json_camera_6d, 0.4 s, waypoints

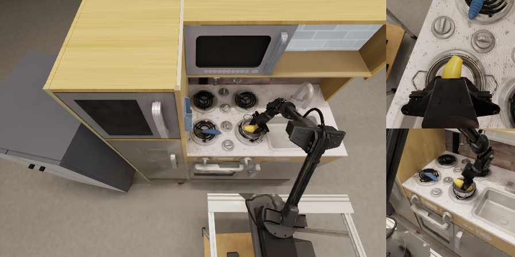R 261 -2 790, -36 54 76, -34 -84 43, 27. Camera 767, 0 -44 -90
{"arm": {"position": [0.261, -0.002, 0.790], "rotation": [-0.869, 0.100, -0.485, -0.337, -0.837, 0.431], "gripper": 0.027}}

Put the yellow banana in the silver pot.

{"arm": {"position": [0.261, -0.002, 0.795], "rotation": [-0.870, 0.095, -0.485, -0.329, -0.844, 0.424], "gripper": 0.041}}
